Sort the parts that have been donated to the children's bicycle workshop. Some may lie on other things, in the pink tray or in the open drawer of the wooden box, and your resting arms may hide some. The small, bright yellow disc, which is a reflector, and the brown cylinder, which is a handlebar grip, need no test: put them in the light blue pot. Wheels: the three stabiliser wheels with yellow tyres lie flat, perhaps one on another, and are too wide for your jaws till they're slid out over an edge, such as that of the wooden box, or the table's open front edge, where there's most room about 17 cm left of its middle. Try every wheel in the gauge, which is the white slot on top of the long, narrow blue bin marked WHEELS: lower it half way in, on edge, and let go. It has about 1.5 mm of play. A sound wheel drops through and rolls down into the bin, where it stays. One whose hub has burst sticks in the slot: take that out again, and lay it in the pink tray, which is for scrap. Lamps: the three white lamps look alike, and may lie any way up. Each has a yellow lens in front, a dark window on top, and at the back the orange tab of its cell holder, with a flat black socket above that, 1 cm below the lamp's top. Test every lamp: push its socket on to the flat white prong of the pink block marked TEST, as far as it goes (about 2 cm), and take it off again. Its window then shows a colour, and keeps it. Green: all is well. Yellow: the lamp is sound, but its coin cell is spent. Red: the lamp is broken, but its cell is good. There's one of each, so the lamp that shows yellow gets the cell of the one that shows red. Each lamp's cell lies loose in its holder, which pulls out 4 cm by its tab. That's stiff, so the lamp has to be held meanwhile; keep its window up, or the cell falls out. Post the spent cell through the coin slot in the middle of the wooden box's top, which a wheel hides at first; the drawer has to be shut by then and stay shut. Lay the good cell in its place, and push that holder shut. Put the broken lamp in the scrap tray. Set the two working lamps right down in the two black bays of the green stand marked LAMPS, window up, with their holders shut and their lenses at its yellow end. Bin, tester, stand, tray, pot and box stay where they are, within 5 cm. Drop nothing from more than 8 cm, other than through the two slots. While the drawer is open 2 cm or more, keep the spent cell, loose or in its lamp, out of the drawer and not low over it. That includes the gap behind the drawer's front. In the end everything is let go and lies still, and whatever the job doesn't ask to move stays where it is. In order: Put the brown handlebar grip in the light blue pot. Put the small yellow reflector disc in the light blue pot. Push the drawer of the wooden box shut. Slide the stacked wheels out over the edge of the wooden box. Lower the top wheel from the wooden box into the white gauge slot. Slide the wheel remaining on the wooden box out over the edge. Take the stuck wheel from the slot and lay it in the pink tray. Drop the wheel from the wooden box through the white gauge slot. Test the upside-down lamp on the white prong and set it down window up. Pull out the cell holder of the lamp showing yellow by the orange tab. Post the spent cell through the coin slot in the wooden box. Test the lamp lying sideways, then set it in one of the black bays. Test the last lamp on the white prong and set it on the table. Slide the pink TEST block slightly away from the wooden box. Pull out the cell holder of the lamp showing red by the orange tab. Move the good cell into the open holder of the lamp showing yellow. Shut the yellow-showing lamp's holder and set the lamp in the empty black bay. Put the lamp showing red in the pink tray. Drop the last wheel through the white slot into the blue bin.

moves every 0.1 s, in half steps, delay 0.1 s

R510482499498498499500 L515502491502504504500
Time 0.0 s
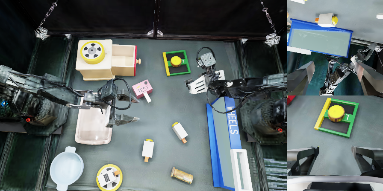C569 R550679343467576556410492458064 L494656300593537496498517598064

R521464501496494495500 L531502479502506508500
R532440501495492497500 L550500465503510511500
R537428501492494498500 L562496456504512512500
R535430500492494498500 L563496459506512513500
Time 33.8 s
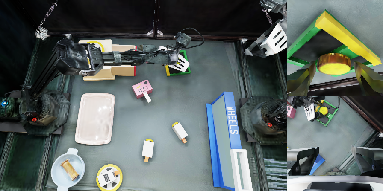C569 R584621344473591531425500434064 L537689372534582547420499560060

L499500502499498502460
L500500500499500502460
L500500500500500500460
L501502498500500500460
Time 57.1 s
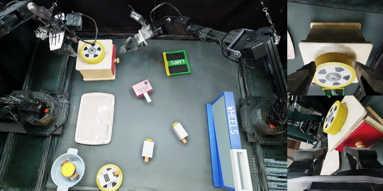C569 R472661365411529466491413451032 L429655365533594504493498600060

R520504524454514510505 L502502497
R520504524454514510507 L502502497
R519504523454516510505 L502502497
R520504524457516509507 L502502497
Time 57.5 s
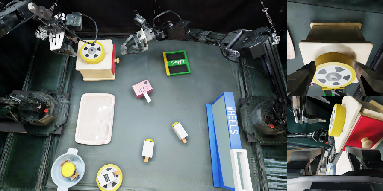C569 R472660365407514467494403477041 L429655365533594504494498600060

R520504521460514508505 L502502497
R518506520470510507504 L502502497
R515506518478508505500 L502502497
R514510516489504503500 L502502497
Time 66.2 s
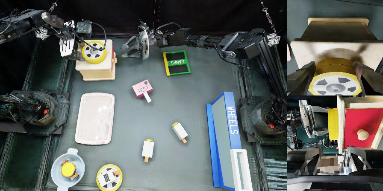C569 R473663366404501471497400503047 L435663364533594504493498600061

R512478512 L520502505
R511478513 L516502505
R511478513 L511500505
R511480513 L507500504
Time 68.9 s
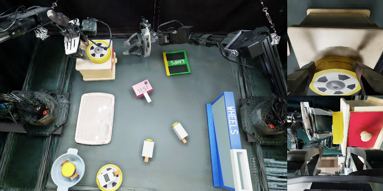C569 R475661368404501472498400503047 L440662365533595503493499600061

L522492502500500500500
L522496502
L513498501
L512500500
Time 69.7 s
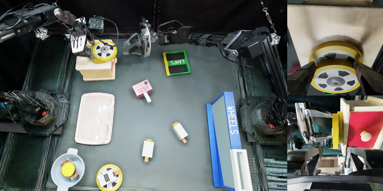C569 R475661368404501472498400503047 L447660365533594503493499600061

L510498504
L511498502
L504498500
hold
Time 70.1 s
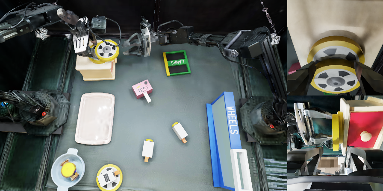C569 R475661368404501472498400503047 L449660366533594503493499600061

hold
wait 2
R487500499 L481496500
R472500499 L466494498
R463500499 L454494498
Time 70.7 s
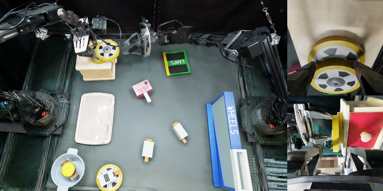C569 R474660369404501473499400502047 L448660366533595503494499600061

R464512494 L451496496
R468520495 L456498494
R479520496 L469500493
R480518497 L478506494
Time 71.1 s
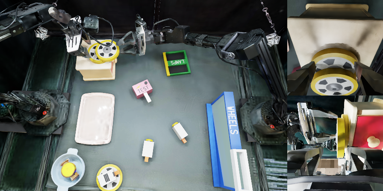C569 R469658368404500473500400502047 L441659366532595503493499600061

R482520498 L481512493
R480520497 L482512496
R483518497 L483510497
R488520497 L488510497
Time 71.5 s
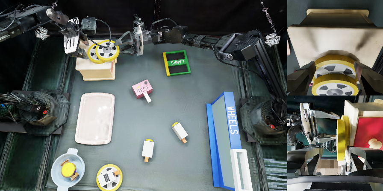C569 R467658368404500473500400502047 L439661365532595503494499600061

R492518498 L490512496
R494520499 L491514495
R495518497 L490510496
R495518497 L493508496
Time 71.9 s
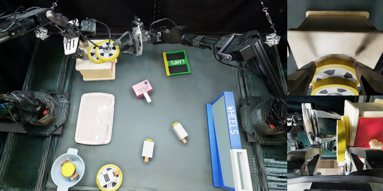C569 R466658368404500473500400502047 L439663365533594503494499600061

R495518497 L492504498
R495518497 L492504498
R495518497497500498460 L493504496
R495518497497500498460 L493504496
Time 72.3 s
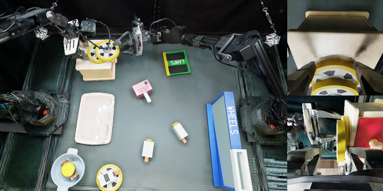C569 R466659368404500473499400502041 L439663365533594504494498600061

R497512498498500499466 L493504496
R497510498498498499486 L493504496
R497510501498500499488 L493504496
R497510501498500499488 L495502497
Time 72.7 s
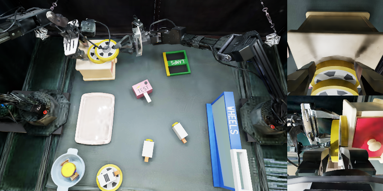C569 R466659368404501473499400502014 L438663365533594503493499600061

R498510499498500499488
R498510499
R498510499
R498510499
R498510499
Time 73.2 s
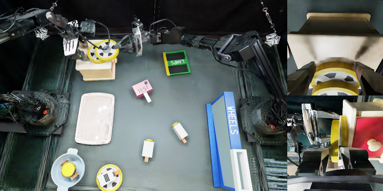C569 R466659368404501473499400502014 L438664365533594503493499600061

R498510499
R498508499
R498508499
R498506499
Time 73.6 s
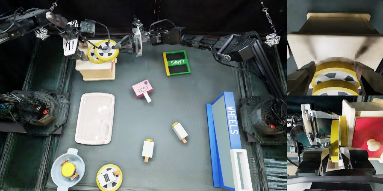C569 R466660368404500473499400503013 L438664365533594503493499600061

R498508499
R498508499
R499506497
R499508497
R499506497
R499508497
R499506497
R499508497
R499506497
R499508497
R499506497
R499508497
R499506497
R499508497
R499506497
R499508497
R499506497
R504486498
R508466498
R526450481504500493490
R543436468507504488490
R540434468508504491490
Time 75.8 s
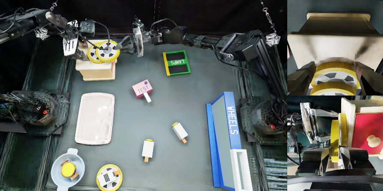C569 R468658366404504473495400504013 L438664365533594503493499600061

R543444456509504489490
R549458443509506485490
R554462435510506480490
R539468451508504486490
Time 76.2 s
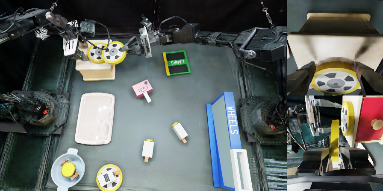C569 R476652359404515477485401501013 L438664365533594503493499600061

R542472451507504488490
R550476449508506484490
R556472438508506479490
R542476451507504485490
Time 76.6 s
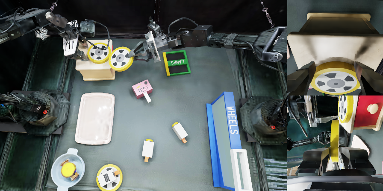C569 R483649350405526481474403498013 L438664365533594503493499600061

R543480453507504485490
R550484449506506483490
R558480439508506479490
R544484452508504486490
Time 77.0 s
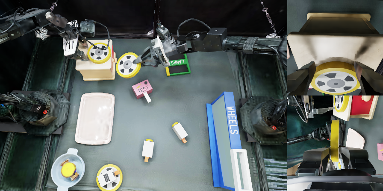C569 R491646341408536485464407496013 L438664365533594503493499600061

R543488453509504485490 L504500500
R551492451507506481490 L511500502
R557486441509506477490 L518500502
R544492454509504485490 L517500503
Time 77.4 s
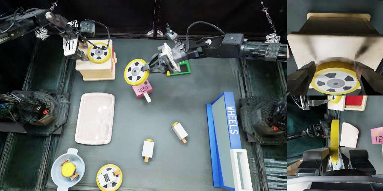C569 R498643332412546490454411495013 L438663365533594503493499600061

R543494456510504483490 L517500503
R551496451510506480490 L518502504
R557492446514504478490 L522502506
R542496458512500484490 L520500505
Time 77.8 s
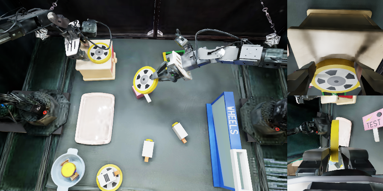C569 R506640323417555494445417496013 L440663365533594503493499600061

R544498463513502482490 L520502505
R550500460513506480490 L521502504
R557494446514504478490 L523500505
R539498458515498483490 L520502505
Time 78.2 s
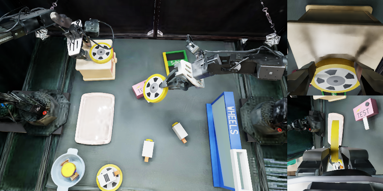C569 R514638314423564499436423497013 L442663365533594504493499600061

R541500464516500482490 L521502504
R546500463513504480490 L523502505
R553494448514504478490 L526502504
R536494461512500484490 L521502504
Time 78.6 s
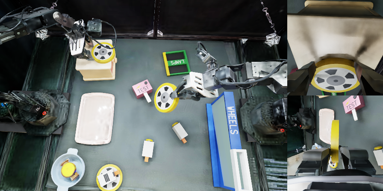C569 R523637304432573503427432495013 L444663365533594504493499600061

R532488463513500487490 L520502503
R538482460512506484490 L520502503
R546480448513504480490 L521502504
R528484461510502487490 L518500504
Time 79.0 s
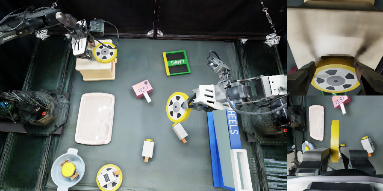C569 R531636296441580508419441494013 L446663365533594504493499600061

R529486464510504487490 L505492503
R536484461512506484490 L493484500
R545482446513504480490 L486476501
R530486459508502486490 L488476504
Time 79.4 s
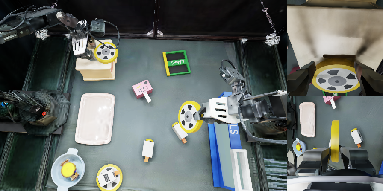C569 R539633287450586512413450495013 L446663365532595502493500600061

R527488463509504485490 L490466505
R532490459511508481490 L490454505
R542488443513506480490 L487444506
R528494458511502486490 L489458507
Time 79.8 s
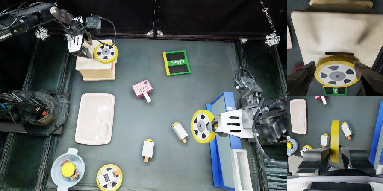C569 R547630278460590516408460496013 L444657364532595502493500600061

R528494461511504486490 L491460506
R532492456511508481490 L490458505
R542488443512508477490 L490450505
R529494457509504485490 L492462505
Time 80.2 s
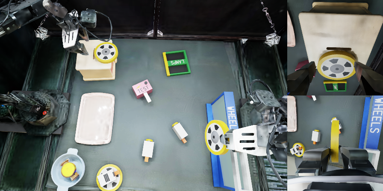C569 R555628270470593520405470498013 L441651364532595502493500600061

R530494459509504485490 L496472507
R535492451511508481490 L497476505
R545490441514508478490 L496476507
R530496455509504485490 L499480506
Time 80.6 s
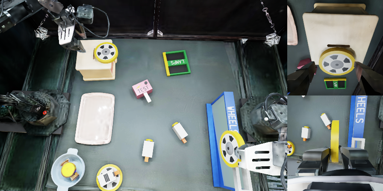C569 R562625261482595524402481500013 L440647364532595502494500600061

R529496457509504485490 L500486507
R529494457509508485490 L501490505
R534494453510506483490 L500492507
R526496462510506487490 L500492507
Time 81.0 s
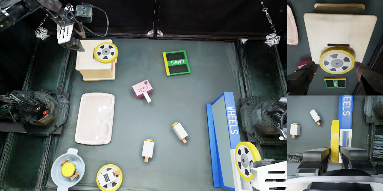C569 R569623253493596528400492502013 L440646364532595502494500600061

R519508469508504491490 L503492507
R513516475507504493490 L503492507
R511520478507504493490 L503492507
R508518484506504494490 L503492507
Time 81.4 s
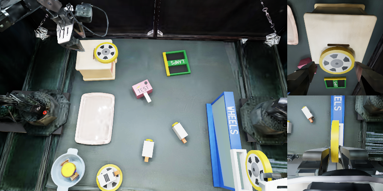C569 R574623248499595530400498503013 L440646364532595502493500600061

R504514486507504497490 L503492507
R499516490 L501494505
R496520495 L501496503
R495524497
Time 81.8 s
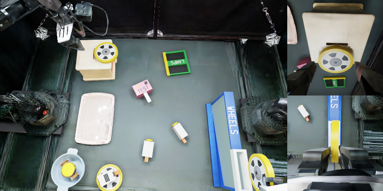C569 R576625246501595530400500504013 L440645365533595503493499600061

R496528500
R496524502505502499490
R496520502505502499490
R496514502507502500490
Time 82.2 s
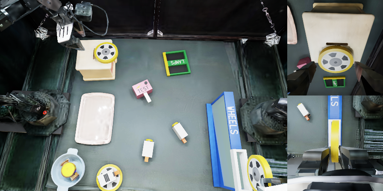C569 R575627246501596530400500504013 L440645365533595503493499600061

R495514504507502500490
R495514504507502500490
R495514504507502500490
R495514504507502500490
R495514504507502500490
R495514504507502500490
R495514504507502500490
R495514504507502500490
R495514504507502500490
R495514504507502500490
R495514504507502500490
R495514504507502500490
R495514504507502500490
R495514504507502500490
R496510502
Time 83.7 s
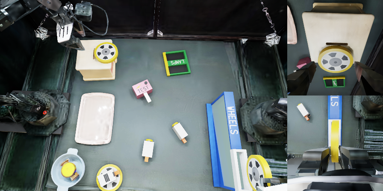C569 R575627246501595531400500504013 L440645365533595503493499600061

R497506501
R499504502
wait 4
R500506500500498504490
R500512500499498509490
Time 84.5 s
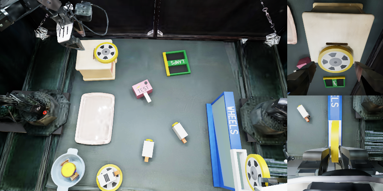C569 R575628246501595532400500505013 L440645365533595503493499600061

R502508501499498509490
R503504502498498508490
R502504504498498508490
R501502503499498506490
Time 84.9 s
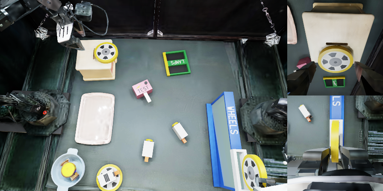C569 R575631246498594533400496504013 L440645365533595503493499600061

R503504502
R503506502
R502506501
R502506501
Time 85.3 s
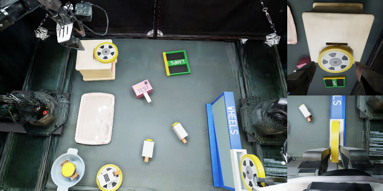C569 R575634246496594534400495504013 L440645365533595503493499600061

R502506501
R503506502
R502504501
R503506499
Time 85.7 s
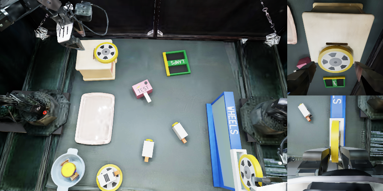C569 R575636246496594534400494504013 L440645365533595503493499600061

R503506499
R504506500
R502506501
R502506501
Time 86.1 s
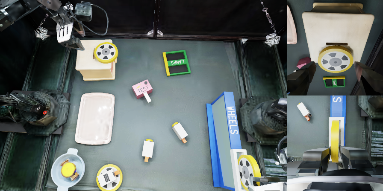C569 R575638246496594534400494504013 L440645365533595503493499600061

R503508499
R503508499
R503508499
R502508501
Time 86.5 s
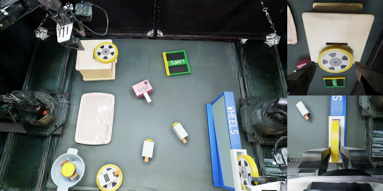C569 R575641246496594534400494503013 L440645365533595503493499600061

R502508501
R503508499
hold
hold
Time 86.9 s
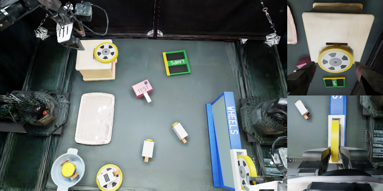C569 R575643246495594533400494503013 L440645365533595503493499600061

R503496499
R503496499
R502496501497500501524
R502496501497500501524
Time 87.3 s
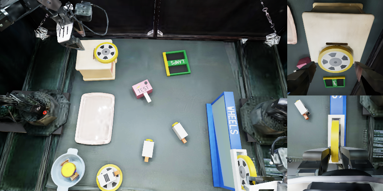C569 R575643246496594533400494503015 L440645365533595503493499600061

R503496499497500501518
R502494501
R502494501
R502494501
